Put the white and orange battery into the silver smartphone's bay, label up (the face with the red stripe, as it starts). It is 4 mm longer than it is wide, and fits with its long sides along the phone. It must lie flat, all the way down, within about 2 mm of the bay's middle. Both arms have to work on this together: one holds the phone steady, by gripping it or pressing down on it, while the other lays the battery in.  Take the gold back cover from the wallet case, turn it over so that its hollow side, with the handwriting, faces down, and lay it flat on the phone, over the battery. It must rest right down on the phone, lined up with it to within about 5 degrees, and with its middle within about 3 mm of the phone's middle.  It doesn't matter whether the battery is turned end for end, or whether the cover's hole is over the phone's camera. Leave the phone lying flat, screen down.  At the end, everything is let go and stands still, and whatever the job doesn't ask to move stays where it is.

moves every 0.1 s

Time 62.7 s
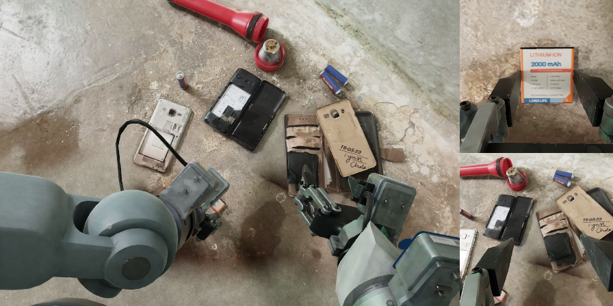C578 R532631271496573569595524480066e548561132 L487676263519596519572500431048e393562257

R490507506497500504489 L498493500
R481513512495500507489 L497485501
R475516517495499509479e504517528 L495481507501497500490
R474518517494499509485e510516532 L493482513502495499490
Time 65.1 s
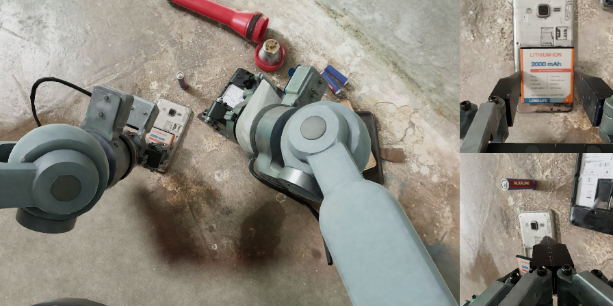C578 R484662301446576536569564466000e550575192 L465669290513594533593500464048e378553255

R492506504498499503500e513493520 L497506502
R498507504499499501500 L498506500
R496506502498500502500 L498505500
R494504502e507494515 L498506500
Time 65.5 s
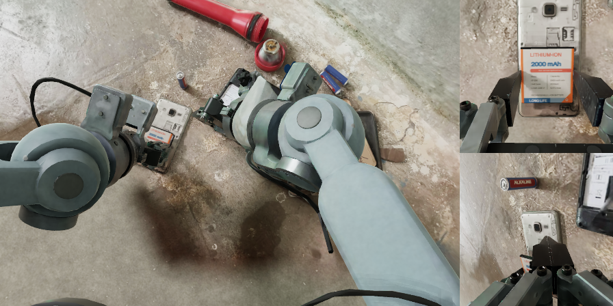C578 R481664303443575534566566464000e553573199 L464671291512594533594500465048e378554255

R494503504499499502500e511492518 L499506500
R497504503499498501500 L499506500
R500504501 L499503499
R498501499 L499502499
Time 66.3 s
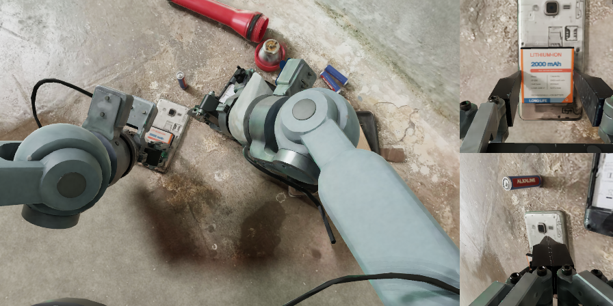C578 R479665304441574532565567464000e555571204 L464672291512594533594500465048e379554255

hold
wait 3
R493507506 L501500500
R487513511500501500500 L501499500500500499490
R486515511
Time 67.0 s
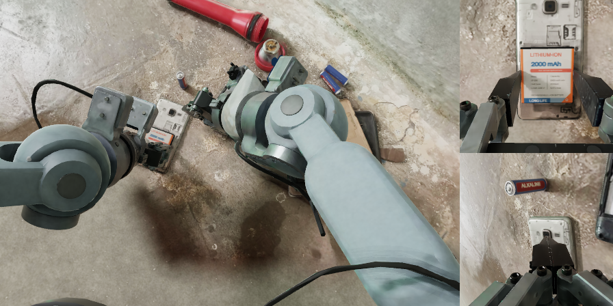C578 R476668307441574533565567464000e552571208 L464673291513594533594500465048e379554255

R493512506e499493520
R500512502e506491518 L501499500501500499490
R503513499
R502513498
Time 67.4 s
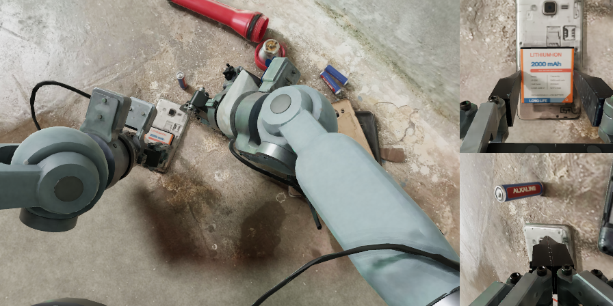C578 R475672308441574533565567464000e552569213 L464672291514593534594499465048e378554255

R500510498 L500500500
R501508500e503495510 L500501500
R502506499e506493511
R503504499 L500502500
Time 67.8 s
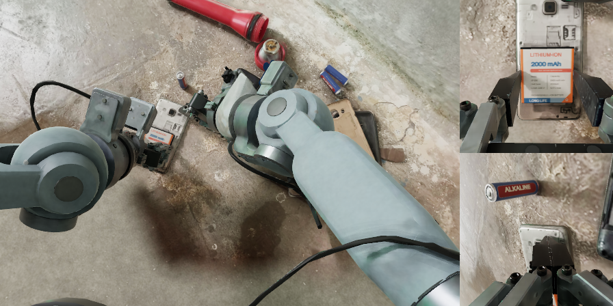C578 R474674308441574533564568464000e552567216 L464673291514593534594499465048e378554255

R503504499 L500504500
R503504499 L500504498
R503504499 L498503497
R504504499e505496505 L499502497
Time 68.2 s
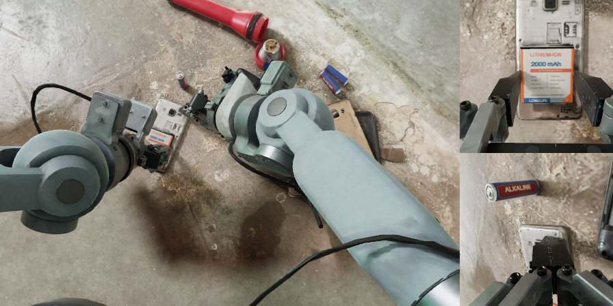C578 R474674308441574533564568464000e553567217 L464674290514593534594499465048e378554254

R504504499e505496505
R504504498
R504504498
R504504498
R504504498
R504504498
R503503498
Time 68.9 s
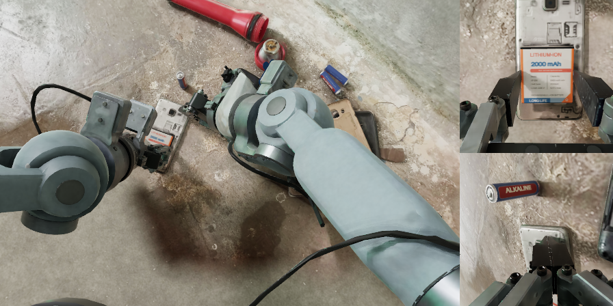C578 R474674308441574533564568464000e553566218 L464674290514593534594499465048e378554254

R503503498 L500501499500500500515
R503503498 L500501499500500500515
R503503498 L500500500500500500512
R503503498 L500499502
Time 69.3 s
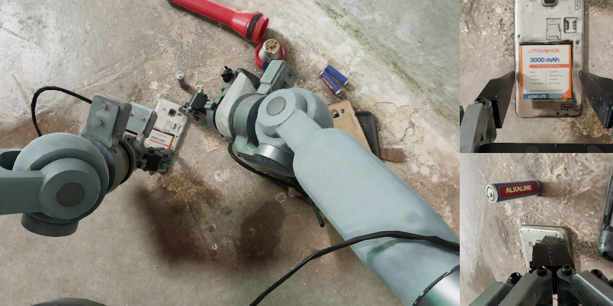C578 R474674308441574533564568464000e554566218 L464674290514593533594499465061e378554254

R503503498 L500499502
R503503498 L500499502
R503503498 L500499502
R503503498 L500494502
R503503498 L500489502
R508492497 L501480502
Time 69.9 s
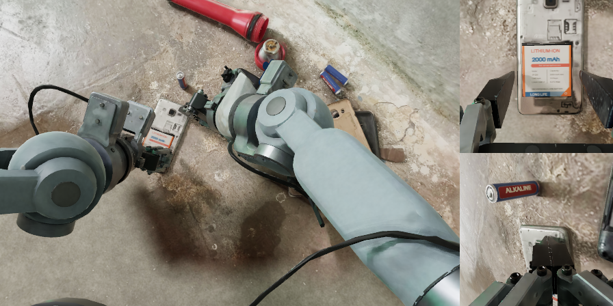C578 R474674308441574533564568464000e554566218 L463673290514593534594499465062e378554254

R513481495 L502474502
R516471495501497498500 L503475503
R512465496503494496500e534483499 L504479503
R509468499503493496500e530482504 L502484502
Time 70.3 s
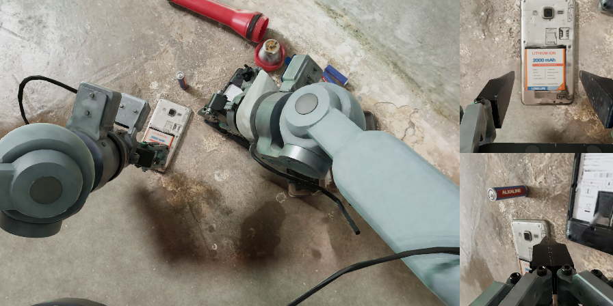C578 R484668305445578531569563465000e565563214 L463664289513593533594499465062e375550255

R516475498503491494514 L502488503
R522481494503490492513 L501490503
R521485496503491493511 L501492503
R520487496503491493518 L501495503
